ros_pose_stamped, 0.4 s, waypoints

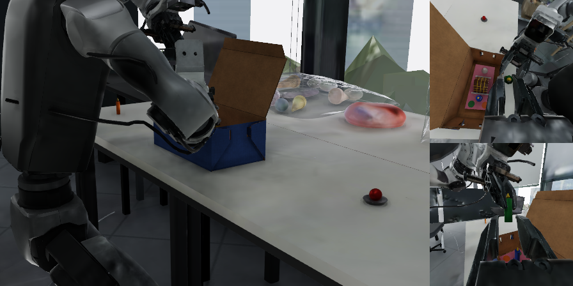R 223 -2 175, 39 88 27, 91 -41 0, 24. L 231 13 197, -3 -79 -62, -98 -11 18, 11. Camera -313 -909 326, 54 80 -27, 83 -56 0
right_pose: {position: {x: 0.2229, y: -0.0021, z: 0.1747}, orientation: {x: -0.508, y: -0.329, z: -0.668, w: 0.432}}
right_gripper: {position: 0.0239}
left_pose: {position: {x: 0.2307, y: 0.0134, z: 0.1973}, orientation: {x: 0.696, y: -0.569, z: 0.265, w: 0.349}}
left_gripper: {position: 0.0114}

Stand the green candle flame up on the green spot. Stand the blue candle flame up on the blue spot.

right_pose: {position: {x: 0.2203, y: -0.0084, z: 0.1723}, orientation: {x: -0.511, y: -0.327, z: -0.668, w: 0.431}}
right_gripper: {position: 0.0251}
left_pose: {position: {x: 0.2312, y: 0.0153, z: 0.1985}, orientation: {x: 0.695, y: -0.572, z: 0.264, w: 0.347}}
left_gripper: {position: 0.0000}
